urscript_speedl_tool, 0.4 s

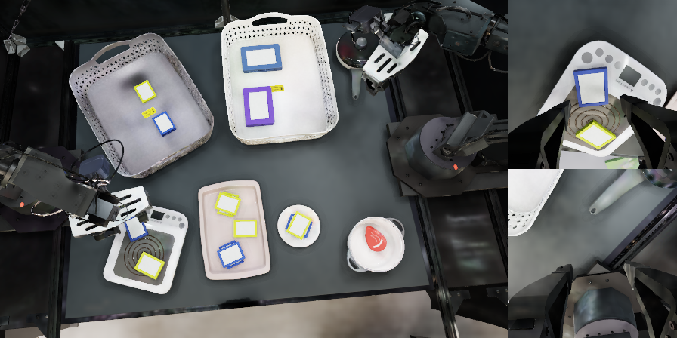R 271 691 396, 0 100 -1, 72 0 69, 52. L -276 756 95, -1 100 0, 92 0 40, 52. Camera 833, -1 96 28, 100 1 0

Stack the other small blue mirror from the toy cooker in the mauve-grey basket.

speedl(in_tool([0.000, 0.000, 0.000, 0.00, 0.00, 0.00]), a=5) # right
rq_move(6) # right
speedl(in_tool([-0.001, -0.002, 0.025, 0.00, 0.00, -0.01]), a=5) # left
rq_move(4) # left
